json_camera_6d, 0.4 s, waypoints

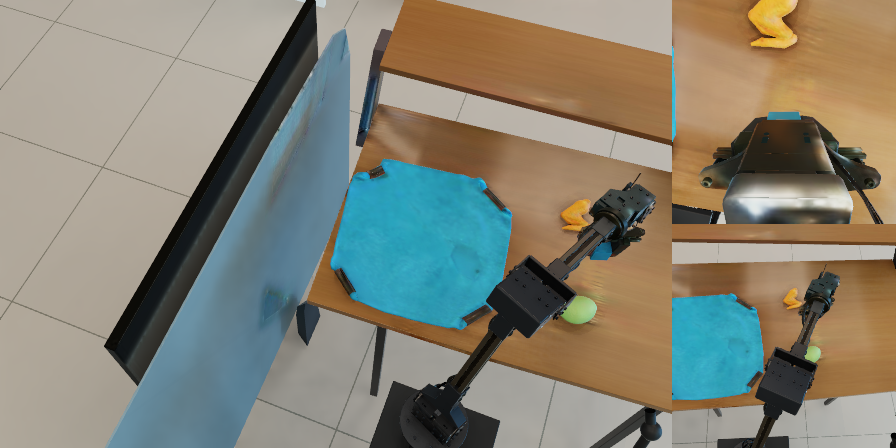R 438 37 1162, 2 48 88, 100 4 -4, 28. Camera 1107, -1 -50 -87
{"arm": {"position": [0.438, 0.037, 1.162], "rotation": [0.059, -0.878, 0.476, 0.998, 0.044, -0.042], "gripper": 0.028}}

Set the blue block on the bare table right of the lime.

{"arm": {"position": [0.503, 0.078, 1.202], "rotation": [0.086, -0.868, 0.488, 0.996, 0.069, -0.054], "gripper": 0.015}}
